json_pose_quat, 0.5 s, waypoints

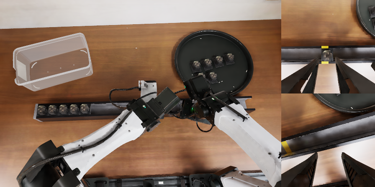R 253 -178 84, 19 -4 -98, -27 -96 -1, 61. L 284 -4 110, 49 -1 -87, 0 -100 1, 38. Camera 66 24 792, 36 -1 -93, -4 -100 -1
{"right": {"position": [0.253, -0.178, 0.084], "rotation": [0.008, 0.986, -0.136, 0.100], "gripper": 0.061}, "left": {"position": [0.284, -0.004, 0.110], "rotation": [0.004, 0.968, -0.001, 0.251], "gripper": 0.038}}

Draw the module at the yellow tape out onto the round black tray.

{"right": {"position": [0.280, -0.110, 0.124], "rotation": [-0.005, 0.980, -0.090, 0.176], "gripper": 0.062}, "left": {"position": [0.269, 0.116, 0.122], "rotation": [-0.008, 0.980, 0.089, 0.178]}}
